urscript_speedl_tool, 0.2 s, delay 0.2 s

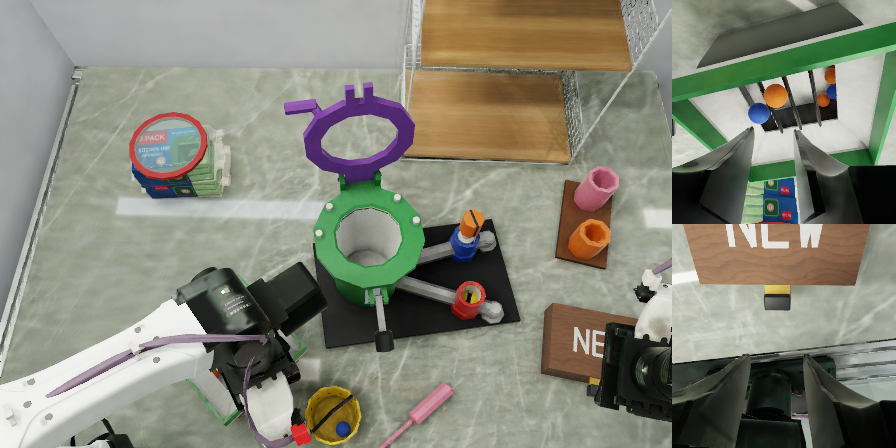R 345 761 110, 5 97 24, 98 0 -20, 44. L -141 760 177, -3 100 -3, -88 -4 -48, 31. Camera 869, -3 90 43, 100 3 0

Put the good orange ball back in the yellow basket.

speedl(in_tool([0.000, 0.000, 0.000, 0.00, 0.00, 0.00]), a=5) # right
rq_move(122) # right
speedl(in_tool([0.001, 0.006, 0.011, -0.02, 0.02, 0.00]), a=5) # left
rq_move(164) # left
